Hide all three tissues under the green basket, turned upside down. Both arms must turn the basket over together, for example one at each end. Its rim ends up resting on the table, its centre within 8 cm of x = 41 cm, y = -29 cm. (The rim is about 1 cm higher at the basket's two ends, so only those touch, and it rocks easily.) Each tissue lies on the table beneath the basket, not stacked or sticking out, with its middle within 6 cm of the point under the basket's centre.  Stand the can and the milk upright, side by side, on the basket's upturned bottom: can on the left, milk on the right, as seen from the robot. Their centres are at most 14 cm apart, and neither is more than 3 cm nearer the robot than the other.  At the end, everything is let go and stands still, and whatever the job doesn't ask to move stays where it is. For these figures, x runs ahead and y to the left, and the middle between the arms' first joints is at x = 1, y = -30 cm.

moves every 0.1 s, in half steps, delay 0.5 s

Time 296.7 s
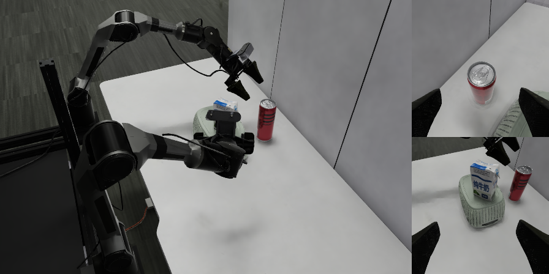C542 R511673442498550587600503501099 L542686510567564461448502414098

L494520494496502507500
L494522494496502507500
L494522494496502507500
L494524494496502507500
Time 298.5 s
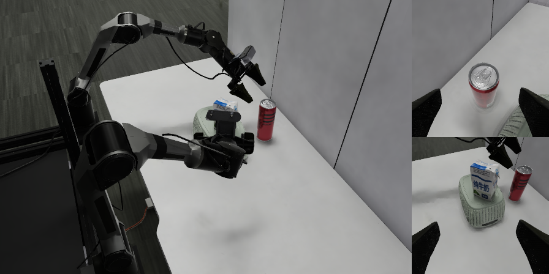C542 R511673442498550587600503501099 L543686509568562462449503414098

L493520496496502507500
L493520496496502507500
L493520496496502507500
L492518494497502506500
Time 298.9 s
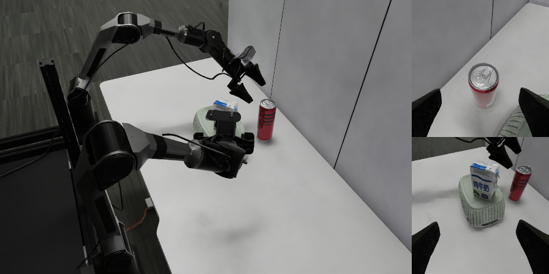C542 R511673442498550587600503501099 L543686509568563462449503414098

L493518493497502506500
L493518496496502507500
L500526492496500507500
L509536486496500507500
L520548480497500506500
L528554478
L533556476
L534554478
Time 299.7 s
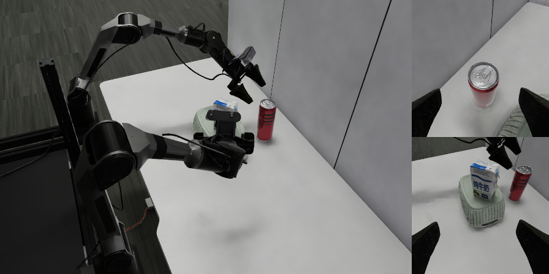C542 R511673442498550587600503501099 L543687509568563461449502414098

L528546480
L526542483
L518534487
L513528490
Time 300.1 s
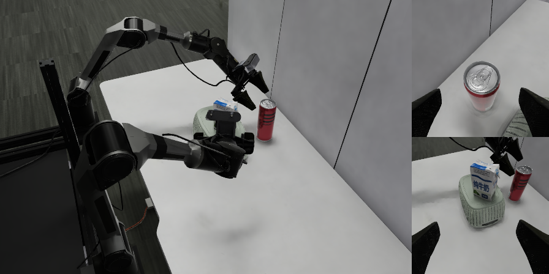C542 R511673442498550587600503501099 L547694506567564461448502414098

L506522494499500504460
L500516497499500504460
L499514499499500504460
L496514499500500503473
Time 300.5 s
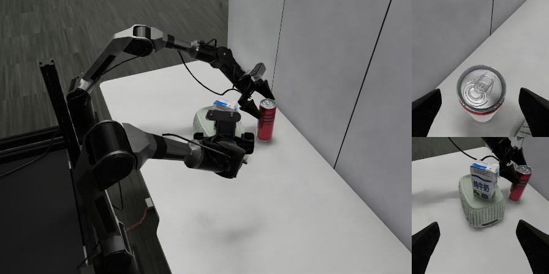C542 R511673442498550587600503501099 L552699504567563461449501414098

L496514499500500503483
L497516500500500503483
L497514500499500504483
L496516499
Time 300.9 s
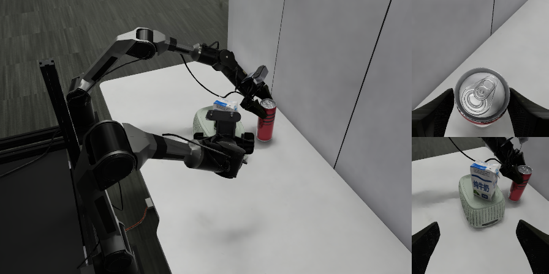C542 R511673442498550587600503501099 L553700503567563461449500414057

L497514500
L497514500
L497514500
L497514500
L497514500
L497514500
L496514499
L496514499
L496514499
L496514499
L496514499
L496512499
L497512500
L497512500
L497510500
L496510499
L496510499
L497510500
L497510500
L497510500
L497510500
L497510500
L497510500
L496510499
L496496499
L497482500
L496458501
L494436500
L484406501501506496490
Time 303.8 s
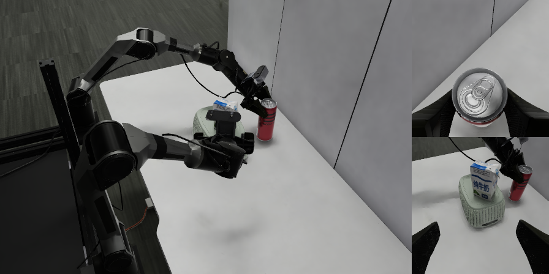C542 R511673442498550587600503501099 L554700503567563461449500414057

L479376504501508490490
L465344507503512483490
L456316515503514477490
L436314515503516475490
L419326512503520477490
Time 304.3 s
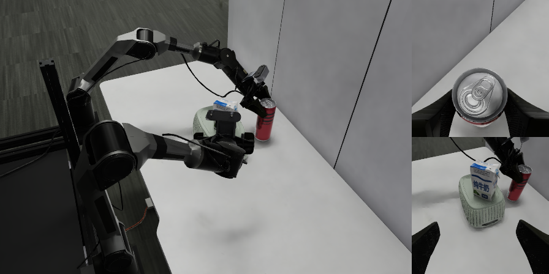C542 R511673442498550587600503501099 L551700502562567460448497414057

L401350502502522482490
L388364495499524487490
L383384489499524490490
L380400487497522491490
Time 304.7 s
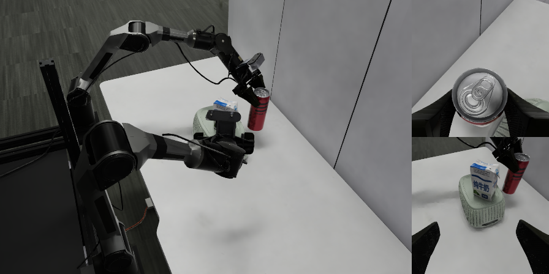C542 R511673442498550587600503501099 L544684504559567455441498419057

L394430484494520491490
L407456482494518491490
L442482484496512490490
L469498488497506486490
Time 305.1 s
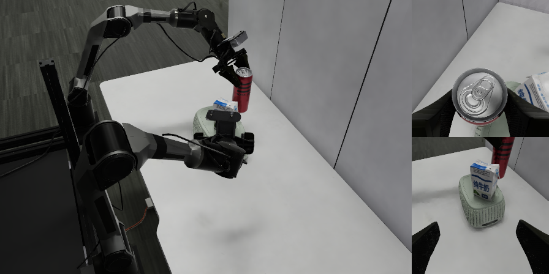C542 R511673442498550587600503501099 L526669505553567448431498427057

L490494493499502484490
L503484497497498483490
L508466500499498482490
L510458499499496482490
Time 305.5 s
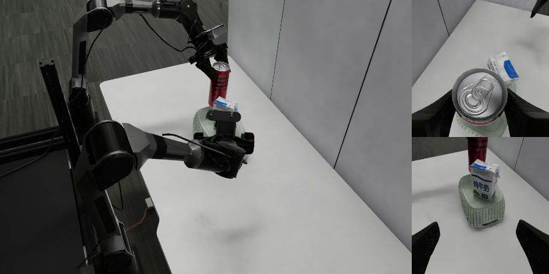C542 R511673442498550587600503501099 L510668503545568442425494435057

L510456499499498484490
L507454499499498484490
L507454499499498484490
L509454497499498484490
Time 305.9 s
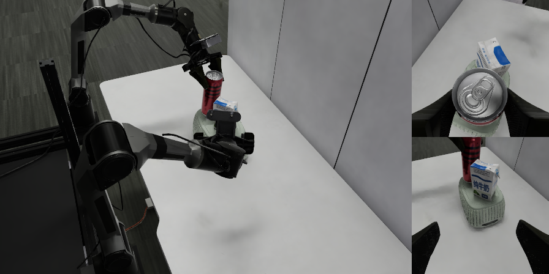C542 R511673442498550587600503501099 L508674502543568440423493436057

L509454497497498486490
L509454497497498486490
L507454499497498486490
L509454497499496484490
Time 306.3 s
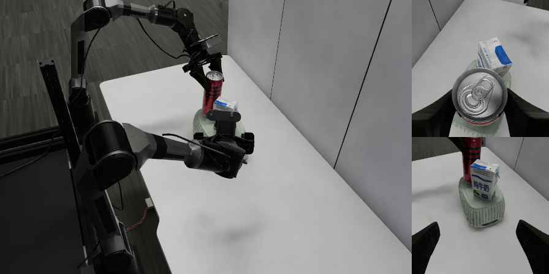C542 R511673442498550587600503501099 L508674503544567441423494436056

L509454497499496484490
L509454497497498486490
L507454496497498486490
L507452496499498484490
L509452497499498484490
L509454497497498486490
L507454496497498486490
L507452496499498484490
L509452497499498484490
L507454496497498486490
L507454496497498486490
L507452496497498486490
L509452497499498484490
L509452497499498484490
L509452497499498484490
L511450500499498479490
L516448504499498473490
L514456506500498475490
L510468504500498483490
L507474501500498489490
L504478499499498490490
L504478499499498490490
L503478500499498490490
L504476501499498490490
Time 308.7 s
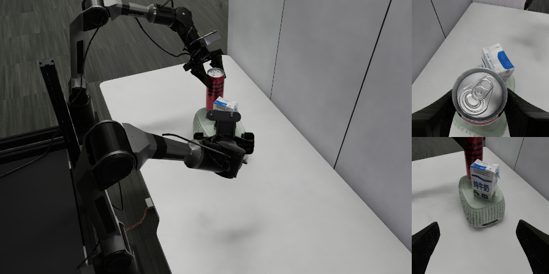C542 R511673442498550587600503501099 L509671503549564441423500436056

L504474501500498492490
L504482501500496492490
L503492503500496492490
L503496503500498492490
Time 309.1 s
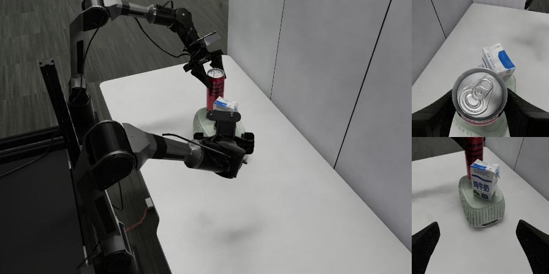C542 R511673442498550587600503501099 L509672503549564440423500436056

L504494501499498490490
L507486501499498490540
L507484501500498492540
L504484501500498494534
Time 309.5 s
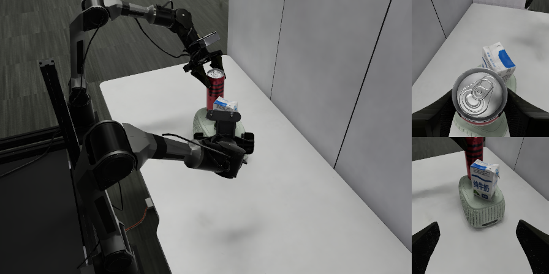C542 R511673442498550587600503501099 L509673503549564441423500436056

L503486503500500494514
L503488503
L503488503
L503488503
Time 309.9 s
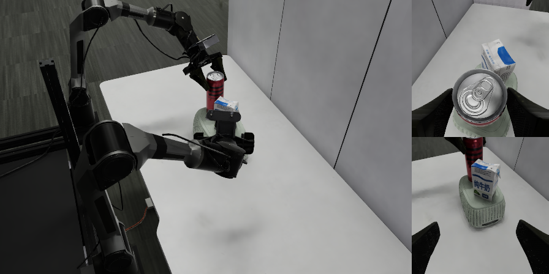C542 R511673442498550587600503501099 L510674503551562440424501436085

L503490503
L496478510
L490468518
L476452530
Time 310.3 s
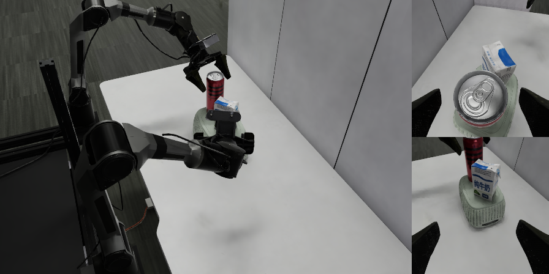C542 R511673442498550587600503501099 L510674503551562440424501435098

L464442535
L443438542503498500500
L426438548503494500500
L401462542501482504500
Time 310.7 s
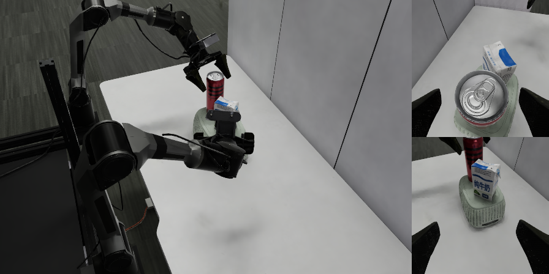C542 R511673442498550587600503501099 L510672505552561441424502435098

L380488535500474508500
L378512522499470510500
L385520518500468508500
L405520512500472506500
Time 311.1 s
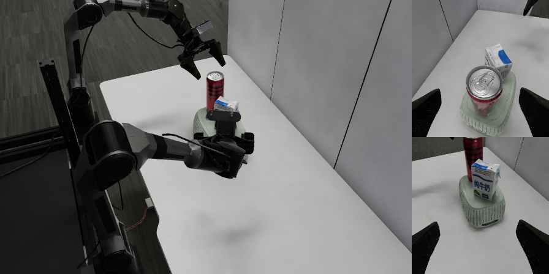C542 R511673442498550587600503501099 L503663512555560442426503433098

L422520512501474504500
L443518511503480503500
L455516508503484503500
L473512507503490500500
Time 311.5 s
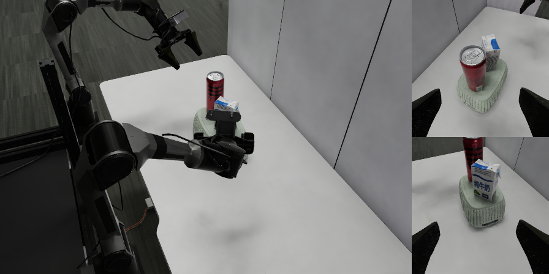C542 R511673442498550587600503501099 L484661516561562450437499422098

L486508506503494500500
L494506503
L497504503
L496504501
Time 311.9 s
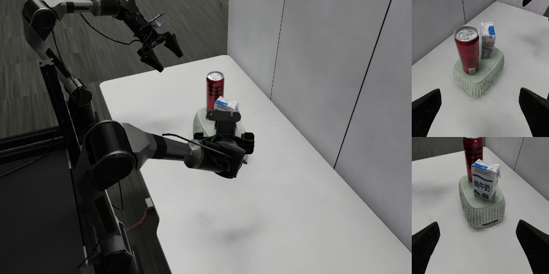C542 R511673442498550587600503501099 L474663517565563457446498416099

L496504501
L496504501
L496504501
L496504501
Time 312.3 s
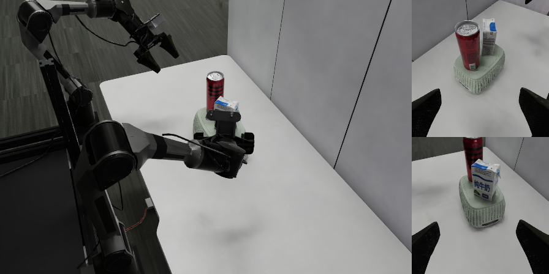C542 R511673442498550587600503501099 L471664518566563459448498414099

L496504501
L497504503
L499504501
hold
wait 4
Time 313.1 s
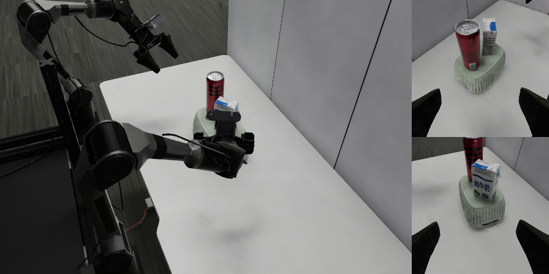C542 R511673442498550587600503501099 L471664518566563460449498414099

hold
hold
hold
hold
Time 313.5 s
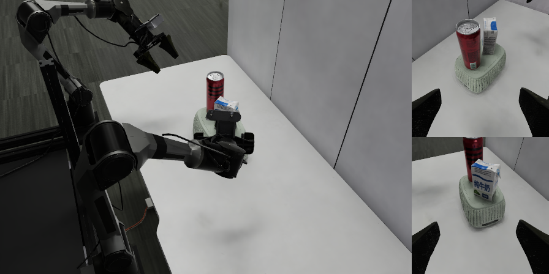C542 R511673442498550587600503501099 L471664518566563460449499414099

hold
hold
hold
hold
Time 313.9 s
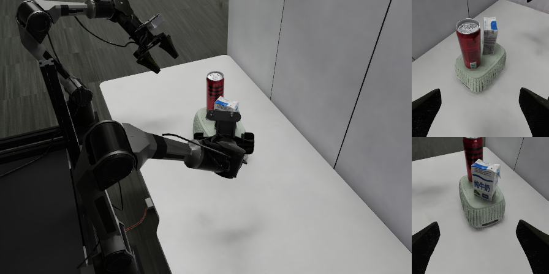C542 R511673442498550587600503501099 L471664518566563460449499414099

hold
hold
hold
hold
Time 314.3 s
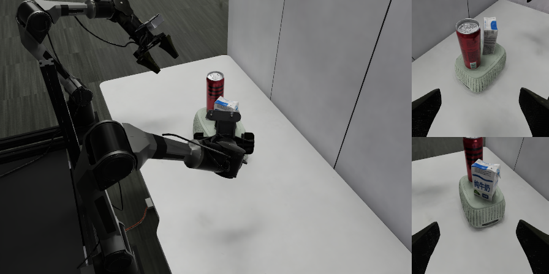C542 R511673442498550587600503501099 L471664518566563460449499414099

done
